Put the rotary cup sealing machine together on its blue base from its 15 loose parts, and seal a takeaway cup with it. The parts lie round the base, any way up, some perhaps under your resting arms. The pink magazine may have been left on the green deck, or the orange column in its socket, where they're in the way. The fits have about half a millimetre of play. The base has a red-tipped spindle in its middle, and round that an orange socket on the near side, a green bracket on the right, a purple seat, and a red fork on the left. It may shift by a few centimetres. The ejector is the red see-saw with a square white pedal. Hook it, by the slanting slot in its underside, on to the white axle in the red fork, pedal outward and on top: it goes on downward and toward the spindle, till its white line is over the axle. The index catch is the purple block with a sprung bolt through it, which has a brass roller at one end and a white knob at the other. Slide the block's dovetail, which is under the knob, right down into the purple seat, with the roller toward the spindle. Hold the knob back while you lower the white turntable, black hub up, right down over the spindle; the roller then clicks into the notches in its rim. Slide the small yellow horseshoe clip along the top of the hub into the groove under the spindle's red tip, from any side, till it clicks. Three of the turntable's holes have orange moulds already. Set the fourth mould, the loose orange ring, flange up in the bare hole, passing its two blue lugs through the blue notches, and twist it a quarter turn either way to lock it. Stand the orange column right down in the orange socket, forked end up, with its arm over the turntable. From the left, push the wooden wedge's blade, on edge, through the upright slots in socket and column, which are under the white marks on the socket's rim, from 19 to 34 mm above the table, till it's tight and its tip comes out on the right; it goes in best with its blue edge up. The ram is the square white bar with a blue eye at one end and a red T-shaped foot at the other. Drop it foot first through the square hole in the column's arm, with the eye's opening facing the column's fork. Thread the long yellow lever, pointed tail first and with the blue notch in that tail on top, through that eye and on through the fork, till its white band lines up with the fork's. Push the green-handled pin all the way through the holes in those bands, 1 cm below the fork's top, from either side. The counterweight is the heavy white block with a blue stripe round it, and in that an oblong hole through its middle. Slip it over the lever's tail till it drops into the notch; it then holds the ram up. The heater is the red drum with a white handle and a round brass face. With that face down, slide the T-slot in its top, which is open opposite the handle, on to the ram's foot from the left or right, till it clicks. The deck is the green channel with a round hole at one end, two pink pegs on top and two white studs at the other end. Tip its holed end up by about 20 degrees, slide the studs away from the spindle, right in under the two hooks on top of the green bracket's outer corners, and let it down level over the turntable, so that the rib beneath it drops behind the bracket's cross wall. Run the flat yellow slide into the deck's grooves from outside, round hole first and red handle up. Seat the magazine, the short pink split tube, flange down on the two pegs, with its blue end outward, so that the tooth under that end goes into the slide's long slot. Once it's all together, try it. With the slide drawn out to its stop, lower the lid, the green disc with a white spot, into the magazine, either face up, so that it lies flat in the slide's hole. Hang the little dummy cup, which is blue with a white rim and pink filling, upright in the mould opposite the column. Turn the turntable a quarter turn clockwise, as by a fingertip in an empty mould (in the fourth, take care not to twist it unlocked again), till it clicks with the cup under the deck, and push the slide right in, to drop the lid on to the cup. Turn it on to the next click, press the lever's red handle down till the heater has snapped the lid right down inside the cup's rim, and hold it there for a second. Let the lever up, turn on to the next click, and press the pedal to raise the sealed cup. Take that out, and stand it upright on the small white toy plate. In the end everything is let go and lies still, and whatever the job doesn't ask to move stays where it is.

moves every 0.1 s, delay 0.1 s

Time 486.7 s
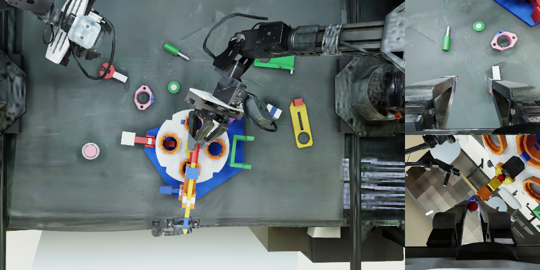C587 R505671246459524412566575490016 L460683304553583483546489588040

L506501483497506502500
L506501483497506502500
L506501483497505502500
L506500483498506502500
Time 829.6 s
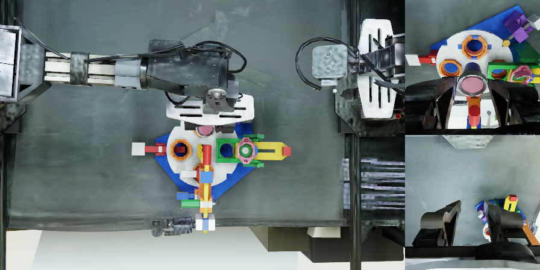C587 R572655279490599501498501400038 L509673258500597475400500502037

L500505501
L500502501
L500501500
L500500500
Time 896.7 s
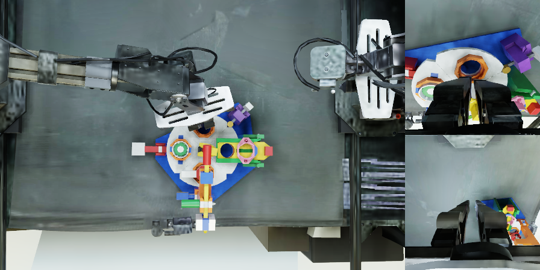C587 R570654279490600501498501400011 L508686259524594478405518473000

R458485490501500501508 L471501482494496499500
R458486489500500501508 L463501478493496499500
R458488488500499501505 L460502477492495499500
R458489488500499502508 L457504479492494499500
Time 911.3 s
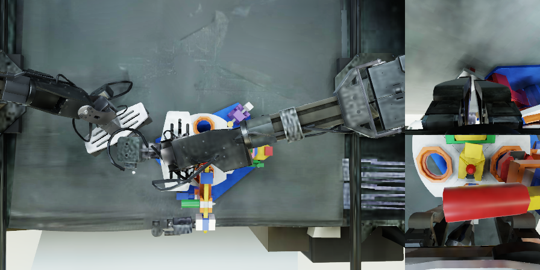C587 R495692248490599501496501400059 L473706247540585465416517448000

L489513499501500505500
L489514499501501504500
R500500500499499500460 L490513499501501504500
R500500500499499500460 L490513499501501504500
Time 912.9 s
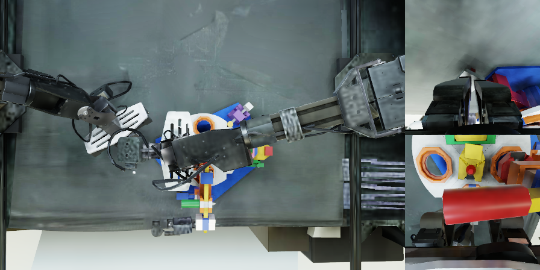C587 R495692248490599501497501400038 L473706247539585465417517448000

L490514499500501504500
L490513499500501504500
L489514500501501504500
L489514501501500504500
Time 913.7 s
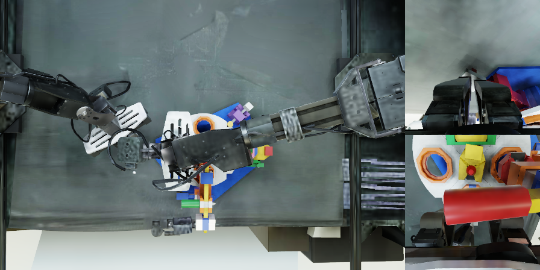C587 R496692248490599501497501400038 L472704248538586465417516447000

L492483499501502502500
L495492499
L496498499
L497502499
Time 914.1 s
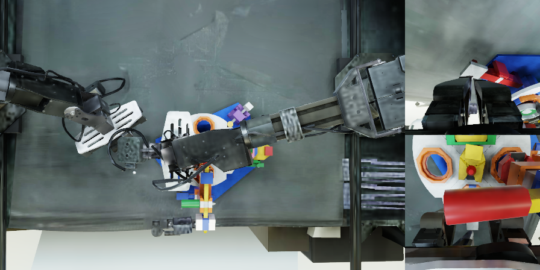C587 R496692248490599501497501400038 L470697248537586465416515448000

L497502498
L495494501
L493486503
L490475506500501501500
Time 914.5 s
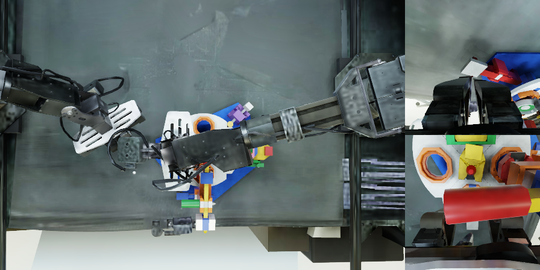C587 R495692248490599501497501400038 L469695248537586465416515448000

L489470510500502501500
L490476509
L488480509503505501500
L487481508505508500500
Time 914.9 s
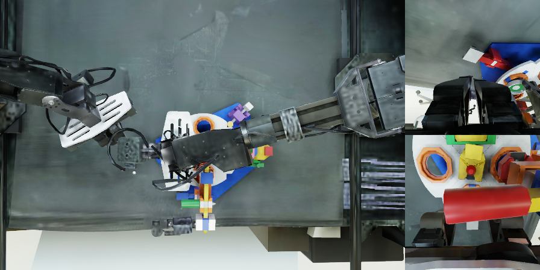C587 R495692248490599501497501400038 L466684251537586465415516451000

L487485507507513498500
L487491506508516498500
L488495504508518497500
L489496504509519498500
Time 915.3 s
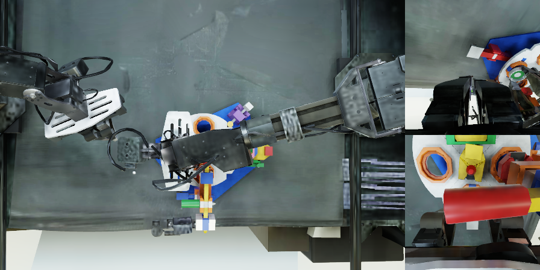C587 R495692248490599501497501400038 L462677253535587466409523467000

L489497505509519498500
L488498505509520498500
L488497505509520497500
L488497506509519498500
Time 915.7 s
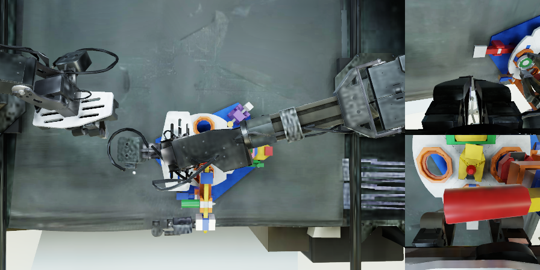C587 R495692248490599501497501400038 L457674256531589467405531496000

L488497506509519498500
L489497507509519498500
L488497508509520498500
L488497508509520499500
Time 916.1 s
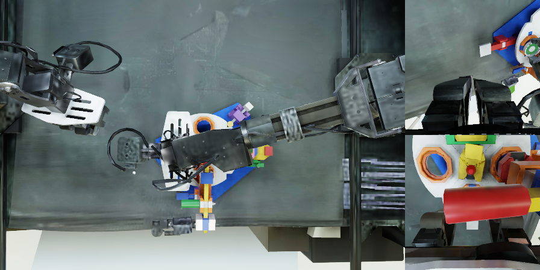C587 R495692248490599501497501400038 L453670258528591470409535522000

L488497508509520499500
L488497509509519499500
L488497509509519499500
L488497510509520499500
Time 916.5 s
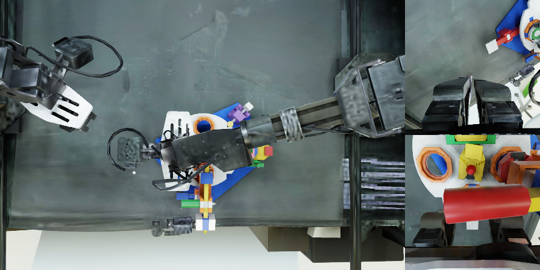C587 R495692248490599501497501400038 L448667262524593473419534547000

L488497510509520500500
L487497511509520500500
L487496511509520500500
L487496511509519500500
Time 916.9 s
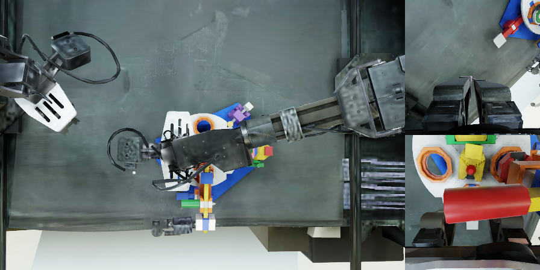C587 R495692248490599501497501400038 L444665265521595477432531567000

L487495511510519501500
L487495512510520501500
L487495512509521501500
L486495512509520502500
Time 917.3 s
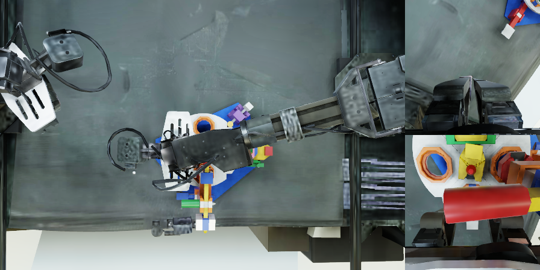C587 R495692248490599501497501400038 L439661270518597483451523584000

L486495514509520502500
L486495514509520503500
L487495513509518503500
L489496511507516503500
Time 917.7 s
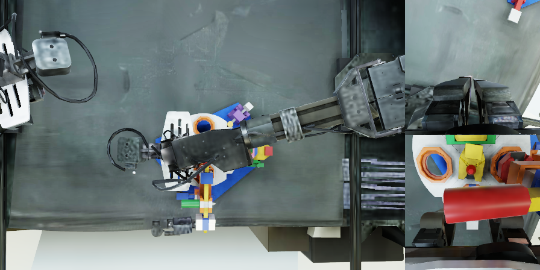C587 R495692248490599501497501400038 L434657274514598490474514596000

L491497509506513503500
L494499507505510503500
L496500506504509503500
L496501505503508503500
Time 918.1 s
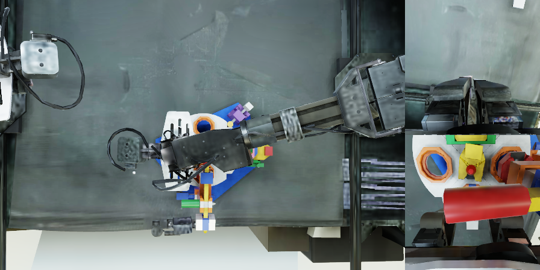C587 R495692248490599501497501400038 L430655278513599494489507599000

L497501504503507503500
L497501504503507503500
L498501504503507504500
L500502502502505503500
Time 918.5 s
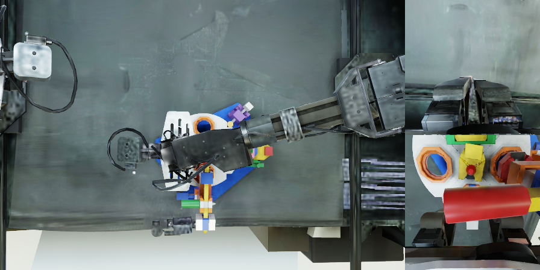C587 R495692248490599501497501400038 L428654279511599497497503600000

L502503501501502503500
L503504500
L503504500
L503504499
L503504499
L503504499
L503505499
L503505499
L503503499
L503504499
L503504499
L503504499
L503503499
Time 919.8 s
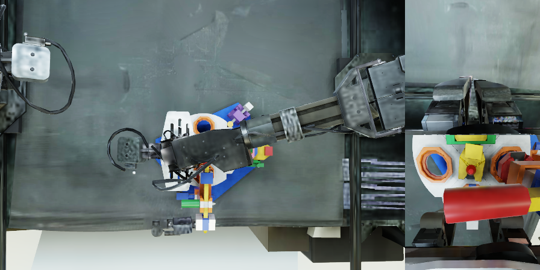C587 R495692248490599501497501400038 L427653280510599498500502600000

L503503499
L502502499
L502502500
L501502499
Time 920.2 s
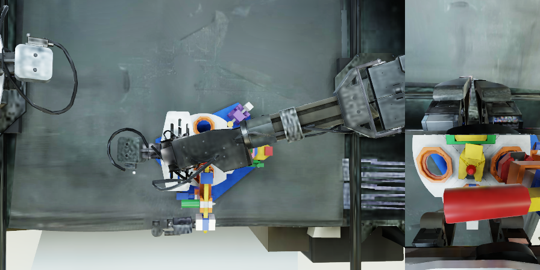C587 R495692248490599501497501400038 L428654280509600498500502600000

L501502499
L501502500
L501502499
R500485500 L501502499
R501470500 L502502499
R500468501 L502502499
R499469503 L501502499
R498480514500503502490 L501502499
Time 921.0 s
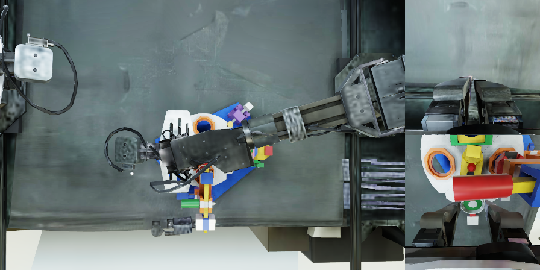C587 R496686248491600502497502400038 L428654280509600498500502600000

R496487525500505502490 L501502499
R495493538499507502490 L501502499
R496497545499509502490 L501502499
R497499543500509502490 L501502499
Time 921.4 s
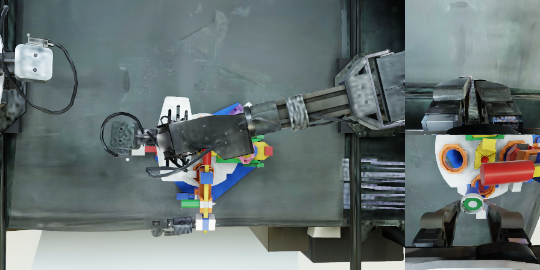C587 R494683256490599502492501400038 L428654280509600498500502600000

R499501542500508502490 L501502499
R501501542500508502490 L501502499
R502501544500508501490 L501502500
R504501545500508501490 L501502499
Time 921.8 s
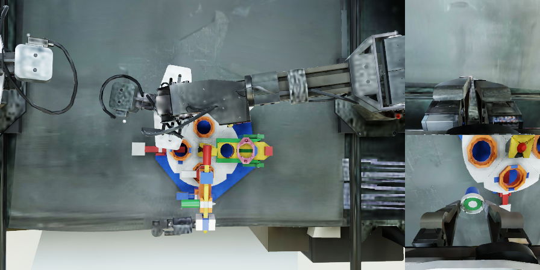C587 R493684270488599503482501402038 L428654280509600498500502600000

R506501545500508501490 L501502499
R507501543500508502490 L501502499
R508501543500508502490 L502502499
R509502543501508501490 L501502499
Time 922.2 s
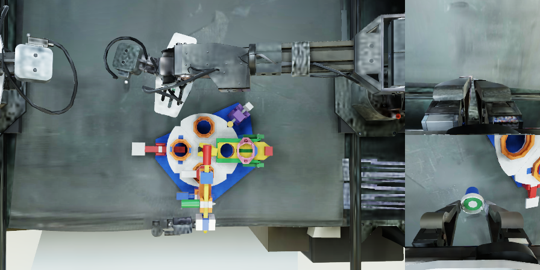C587 R494685287486599505471500404038 L428654280509600498500502600000

R511502543501509501490 L501502499
R513502543500509501490
R514502543500509502490
R515502543501509502490
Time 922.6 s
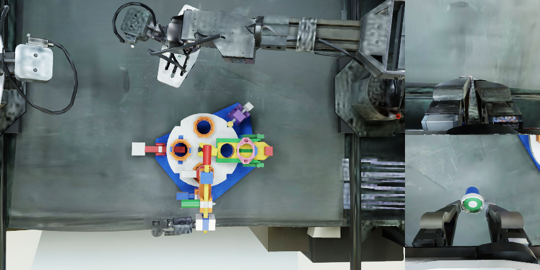C587 R497686299486599506462500407038 L428654280509600498500502600000

R516502542501509501490
R518503540501508501490
R518503540501508501490
R520503540501508501490
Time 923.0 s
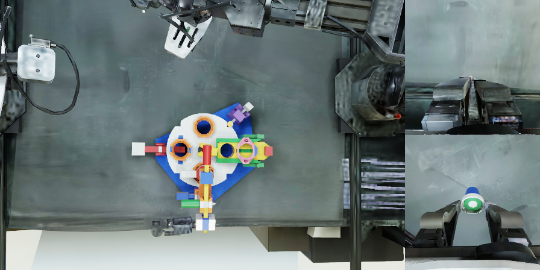C587 R502687313485598509453500412038 L428654280509600498500502600000

R522503540501508501490
R523503539501508501490
R525502538501509501490
R526502537501509501490
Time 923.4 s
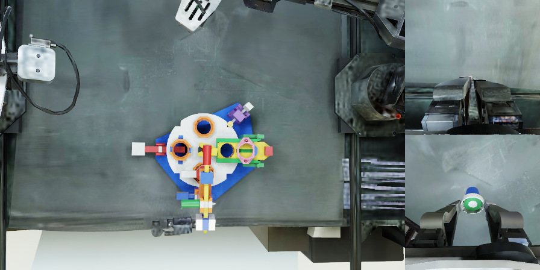C587 R508688327484598511444500417038 L428654280509600498500502600000

R527504535501509501490
R528504535501509501490
R530503534501509501490
R530504533501509501490
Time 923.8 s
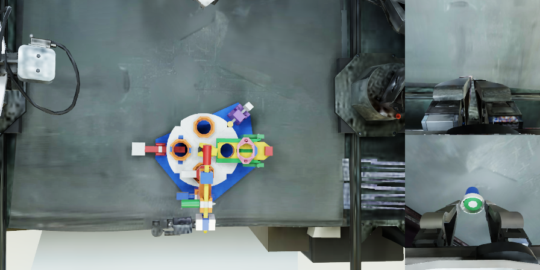C587 R516690339484598514436500423038 L428654280509600498500502600000

R532504532501508501490
R532504531501509501490
R534505530501509500490
R535505528501509500490
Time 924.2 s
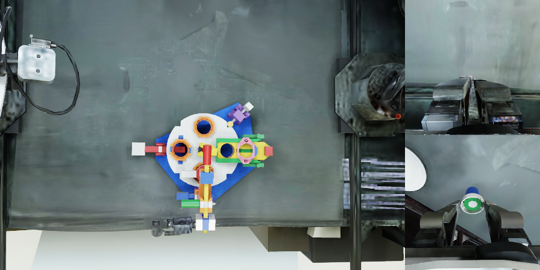C587 R526691350484597517428500431038 L428654280509600498500502600000

R536505527501509501490
R537505526501509501490
R538506525501509501490
R538506522500509500490
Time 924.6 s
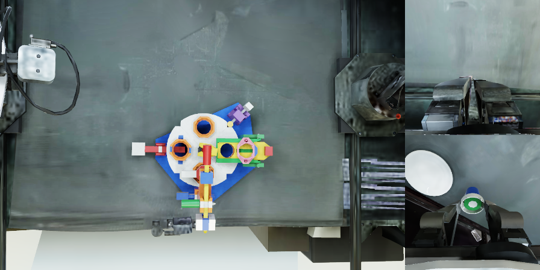C587 R538692360485597521421501439038 L428654280509600498500502600000

R536505520500509500490
R525504512500506500490
R522505509500505500490
R519506507500504500490
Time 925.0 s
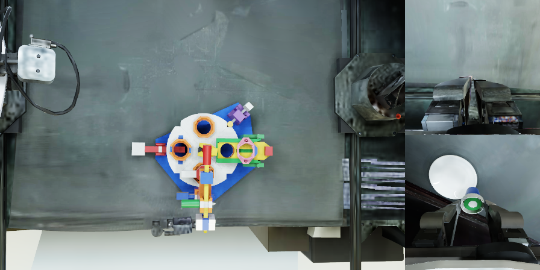C587 R548693367486596523416501446038 L428654280509600498500502600000

R520506508500504500490
R518505507500504500490
R515505505500503500490
R512504503
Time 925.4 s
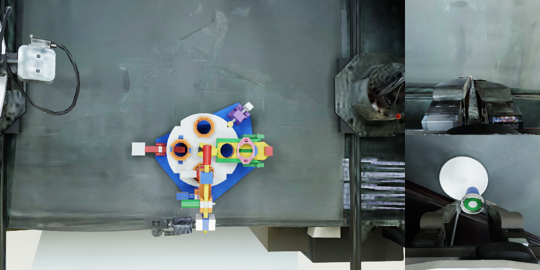C587 R553694370487596524413501450038 L428654280509600498500502600000

R510506501
R509508500
R509509501
R509511501499502499490
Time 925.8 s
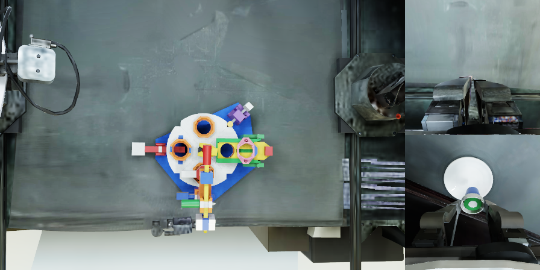C587 R554695371486596525413501450038 L428654280509600498500502600000

R507509500
R506509499
R506508498
R506508498
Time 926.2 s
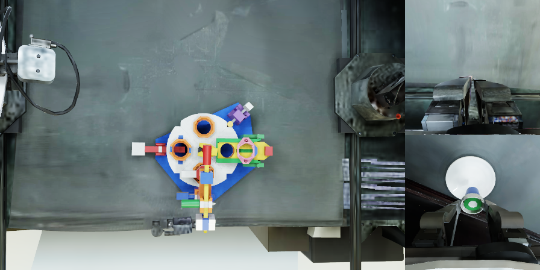C587 R555695371486596526413501450038 L428654280509600498500502600000

R505508497
R506508498
R506508498
R506508498
R505508497
R506508498
R504506499
R504505498
R504505498
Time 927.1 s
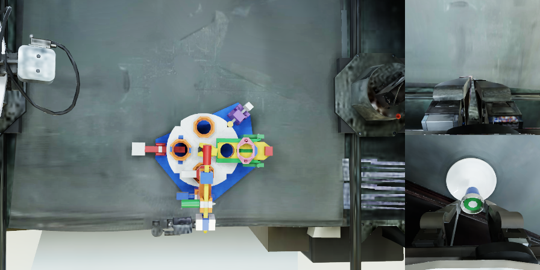C587 R556696371487596525413501451038 L428654280509600498500502600000

R504505498
R503504499
R503504499
R503504499
R503504499
R503504499
R503504499
R503504499
R504505499
R502503499
R503503499
R503509499
R503514499
R503513498
R503514498
R504513498
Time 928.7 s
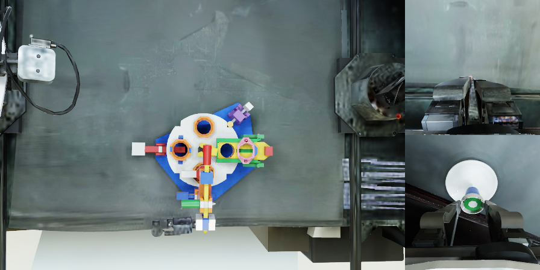C587 R556699371487596525413501451038 L428654280509600498500502600000

R503513498
R503512498
R503512498
R503513498
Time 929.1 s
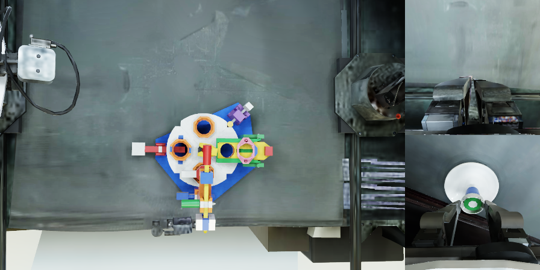C587 R556701371487596525413501451038 L428654280509600498500502600000

R503513498
R503510498
R503506498
R503506497
